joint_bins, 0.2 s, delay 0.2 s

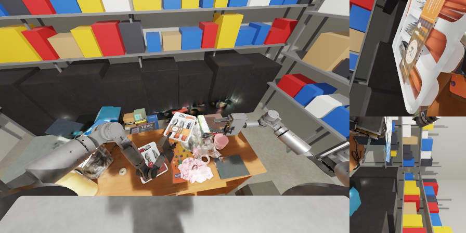R joints 132 -37 -128 -83 -40 -62 11, 523 -233 427, -6 100 0, 0 0 100, 96. L joints 19 94 71 -83 0 87 -86, 558 32 240, 91 -36 -22, -33 -29 -90, 96. Torso joints 511. Base. Camera 58 2 1006, 69 2 -72, 0 -100 -2

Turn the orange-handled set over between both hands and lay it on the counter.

128 128 128 128 128 128 128 252 129 130 153 135 136 123 135 255 128 128 128 128
